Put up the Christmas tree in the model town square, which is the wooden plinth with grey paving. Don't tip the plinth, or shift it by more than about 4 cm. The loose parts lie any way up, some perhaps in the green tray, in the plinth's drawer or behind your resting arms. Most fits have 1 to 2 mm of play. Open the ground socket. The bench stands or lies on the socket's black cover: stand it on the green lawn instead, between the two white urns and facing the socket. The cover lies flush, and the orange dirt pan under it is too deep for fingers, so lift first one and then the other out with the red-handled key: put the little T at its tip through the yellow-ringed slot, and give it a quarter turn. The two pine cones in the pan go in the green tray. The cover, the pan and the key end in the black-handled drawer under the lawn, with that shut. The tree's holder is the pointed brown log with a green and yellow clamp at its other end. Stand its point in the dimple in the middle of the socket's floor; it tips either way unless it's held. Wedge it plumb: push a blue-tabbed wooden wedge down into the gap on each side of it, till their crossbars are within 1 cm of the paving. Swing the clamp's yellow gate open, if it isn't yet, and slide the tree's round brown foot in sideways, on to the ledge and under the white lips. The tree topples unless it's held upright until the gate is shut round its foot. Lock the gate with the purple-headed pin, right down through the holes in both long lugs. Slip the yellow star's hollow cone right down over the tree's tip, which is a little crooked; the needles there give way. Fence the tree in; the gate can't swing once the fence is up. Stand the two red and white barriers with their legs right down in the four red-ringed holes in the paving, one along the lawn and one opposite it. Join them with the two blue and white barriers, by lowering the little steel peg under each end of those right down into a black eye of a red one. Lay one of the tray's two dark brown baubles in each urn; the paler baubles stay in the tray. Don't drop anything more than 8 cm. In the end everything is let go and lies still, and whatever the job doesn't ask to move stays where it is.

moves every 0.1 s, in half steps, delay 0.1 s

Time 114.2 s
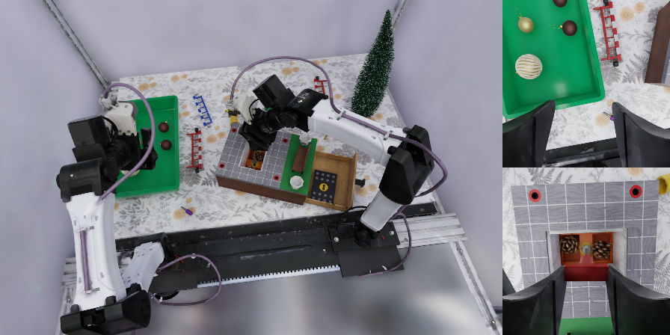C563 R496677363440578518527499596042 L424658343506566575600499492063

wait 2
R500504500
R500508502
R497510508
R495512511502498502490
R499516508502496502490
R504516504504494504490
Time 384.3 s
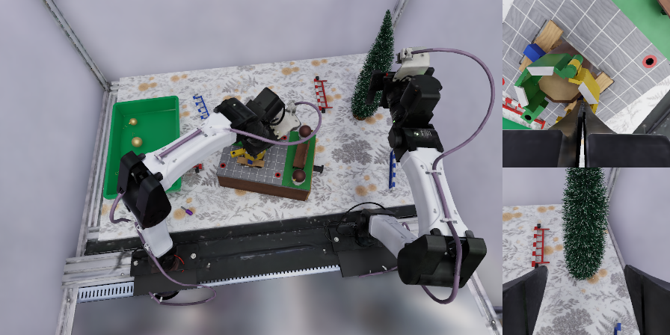C563 R591644390512516598598485490085 L501679354528591530556510418000

L521500478475412477500
L526500481475414475500
L528498487475414475500
L529498491475414473500
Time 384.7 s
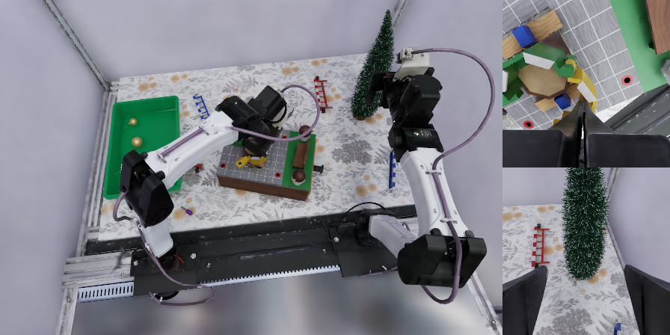C563 R591644390512516598598485490085 L505679353528591531583493444000

L532496498475414473500
L534494504477414471500
L533494508479420473500
L533494512483428474500
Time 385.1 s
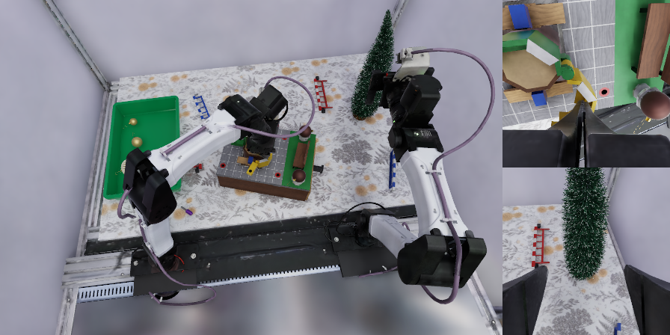C563 R591644390512516598598485490085 L509679353527591530596479480000

L515490510488448482500
L497486508495468489500
L495484507499482494500
L497484506503490494500
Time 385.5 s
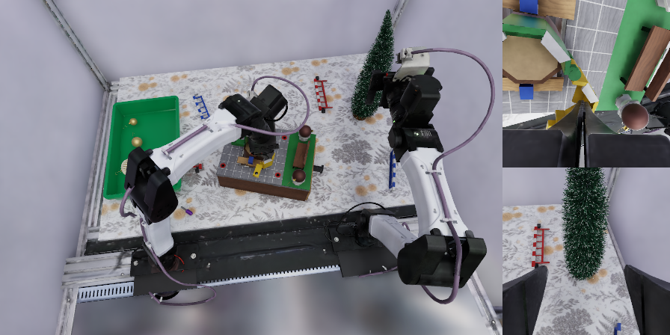C563 R591644390512516598598485490085 L509680353525592529596474500000

L500484504505494495500
L500484504505494495500
L500484504504496496500
L500484504504496496500
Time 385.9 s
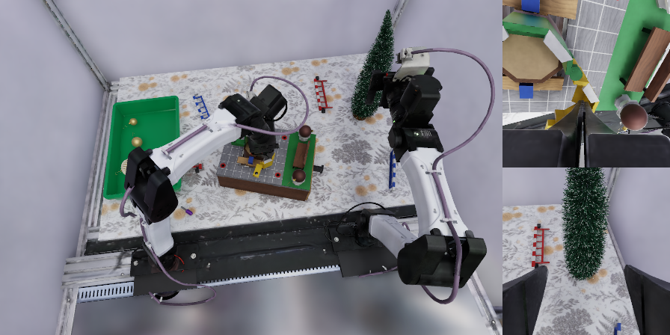C563 R591644390512516598598485490085 L509680353525592529596473501000

L502486504504496496500
L502486504504496496500
L502486504504498496500
L500486504506498497500
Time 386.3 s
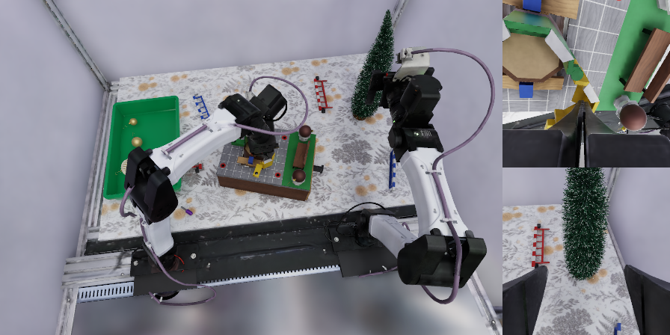C563 R591644390512516598598485490085 L509679353525592529596473502000

L500486504506498497500
L501490506
L499500508
L499510508
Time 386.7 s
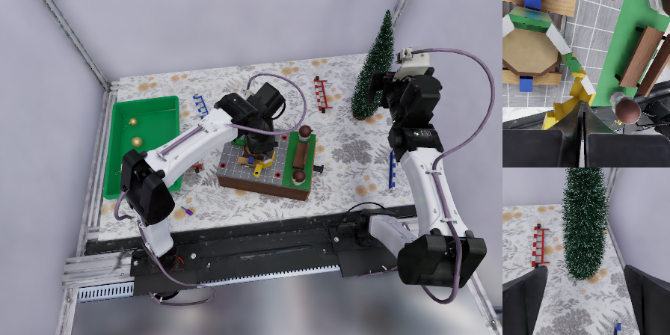C563 R591644390512516598598485490085 L509676353528591531595470503000

L499512506
L500512504
L500508504
L498508504
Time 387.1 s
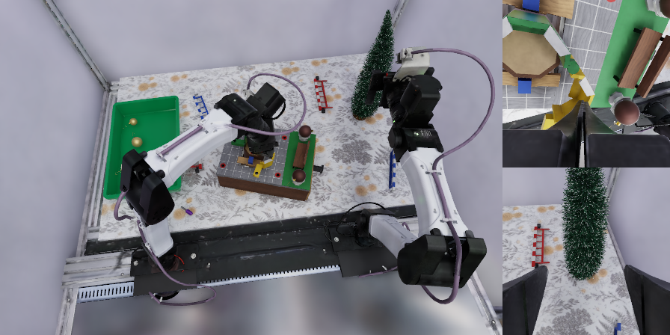C563 R591644390512516598598485490085 L510677354528591532595470503000

L498508504
L498508504
L498508502
L498508502
L498508502
L500506502
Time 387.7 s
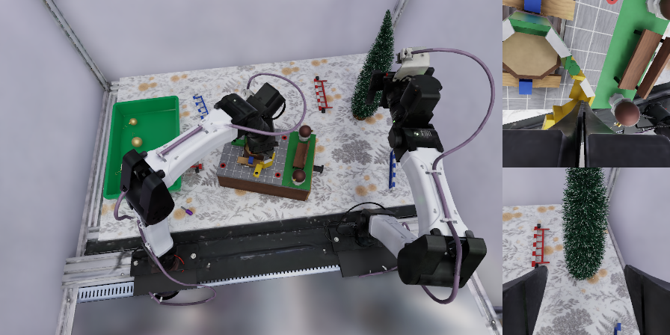C563 R591644390512516598598485490085 L509677354527591532595470503000

L500506500
L500504500
hold
hold
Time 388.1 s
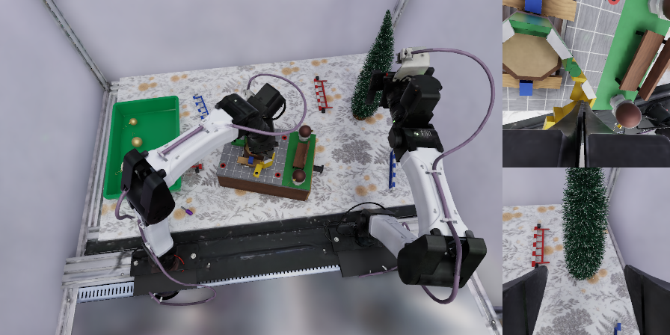C563 R591644390512516598598485490085 L509677354527591532596471503000

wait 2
R504492521504506500500 L498484496
R509486543510510501500 L495468493498502502500
R511490560508514501500 L489456493502510504500
R508494565508514501500 L484444496505520505500
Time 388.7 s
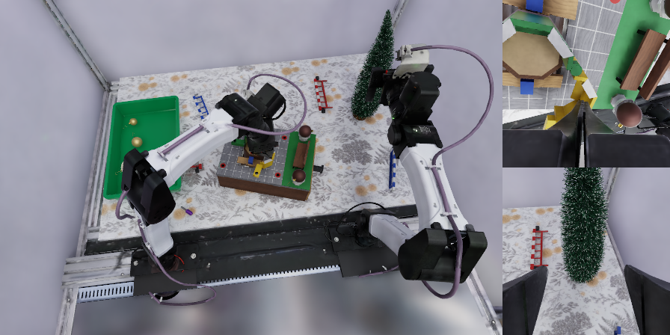C563 R592645395514516598598485488085 L509676354526591531596472502000

R505494563508514501500 L474454497521548507500
R505490561510514501500 L466466498535572510500
R503492561508514503500 L452476494543586513500
R503496561506512503500 L444468495547592512500
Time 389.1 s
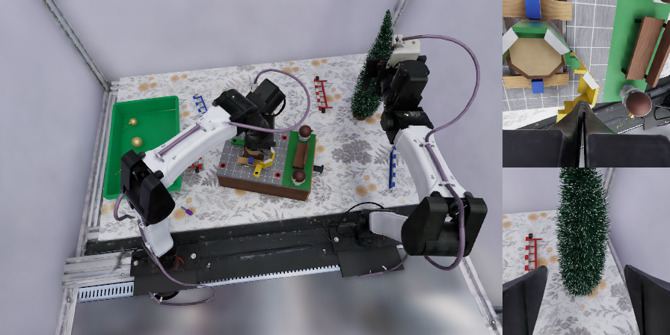C563 R592647404519516597597484483085 L505675353527591532595480476000

R499498540504508502500 L446462500551592510500
R500502518500504502500 L449464502553592510500
R498498502 L453474503553592514500
R496494498 L455480503552592516500
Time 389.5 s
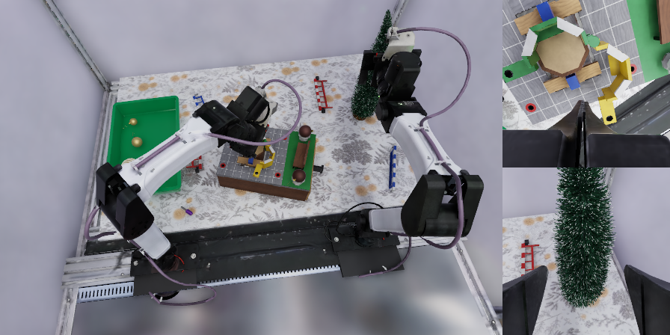C563 R592647410521517596597484481085 L495674351533587537578497437000

R496496498 L459480507554590517500
L461482507556590517500
L467480508558588517500
L471480507558588517500
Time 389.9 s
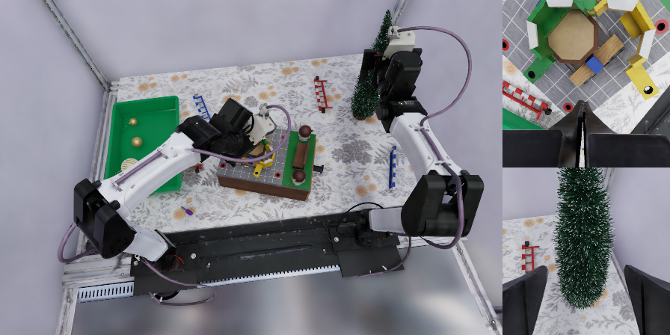C563 R592647410521516596597484481085 L486677350538583540545521413000

L477482507560586519500
L479484508560584519500
L483484506562584521500
L487484505564582522500
